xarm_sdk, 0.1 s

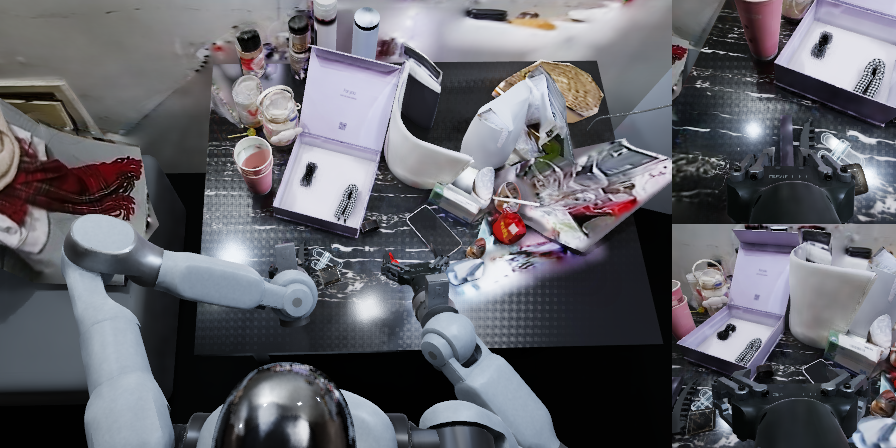R 426 -217 175, 82 12 -56, 14 -99 -2, 102. L 423 55 55, 50 8 -86, 16 -99 0, 33. Camera 3 -36 1371, 37 -2 -93, 0 -100 2
right.set_servo_cartesian([425.8, -216.6, 174.9, -178.3, -55.6, 6.5])
right.set_gripper_position(850)
left.set_servo_cartesian([422.6, 55.0, 55.4, -179.8, -30.4, 8.9])
left.set_gripper_position(279)

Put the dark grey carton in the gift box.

left.set_servo_cartesian([426.3, 54.3, 47.3, -180.1, -30.4, 9.0])
left.set_gripper_position(272)
